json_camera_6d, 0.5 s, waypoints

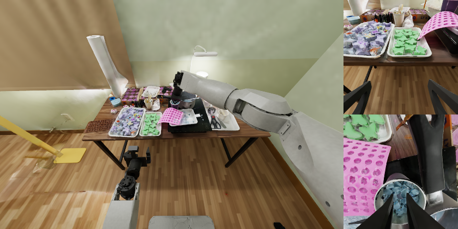R 23 -95 820, -16 56 81, 22 -78 59, 20. L -181 202 636, -2 -46 89, 100 -2 1, 89. Camera 670, -1 -69 -72
{"right": {"position": [0.023, -0.095, 0.820], "rotation": [-0.962, -0.273, 0.000, 0.222, -0.779, 0.586], "gripper": 0.020}, "left": {"position": [-0.181, 0.202, 0.636], "rotation": [-0.010, -0.889, -0.458, 1.000, -0.016, 0.009], "gripper": 0.089}}

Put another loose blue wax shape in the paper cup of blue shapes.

{"right": {"position": [0.054, -0.094, 0.766], "rotation": [-0.971, -0.239, -0.021, 0.178, -0.776, 0.605], "gripper": 0.021}, "left": {"position": [-0.181, 0.204, 0.637], "rotation": [-0.011, -0.890, -0.456, 1.000, -0.018, 0.011], "gripper": 0.089}}
